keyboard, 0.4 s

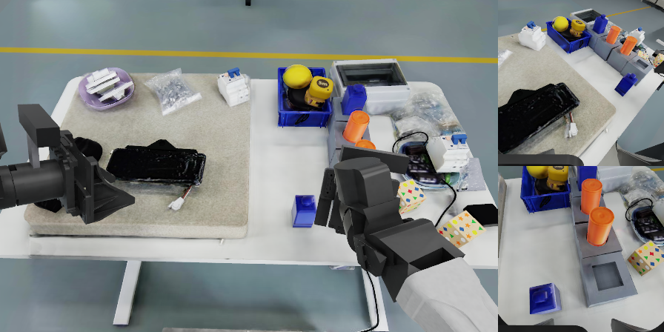R 183 539 262, 18 67 72, 97 -2 -22, 68. L -225 469 271, 71 48 52, 68 -24 -69, 74. Camera 687, 0 82 57, 100 0 0

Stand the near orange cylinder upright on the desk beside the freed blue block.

R> d20 r16 w37 i1 e4 x1
